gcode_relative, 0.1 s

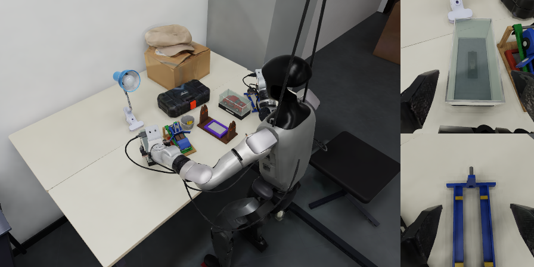R 336 -330 60, 57 -40 -71, -57 -82 0, 78. L 384 281 95, 76 -36 -54, -42 -91 0, 82. Camera -321 718 961, 50 -50 -71, -70 -71 0

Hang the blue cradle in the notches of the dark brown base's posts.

T1 G91 G1 X-1.0 Y-0.5 Z-1.5 A0.3 B0.1 C-0.2 S77.9
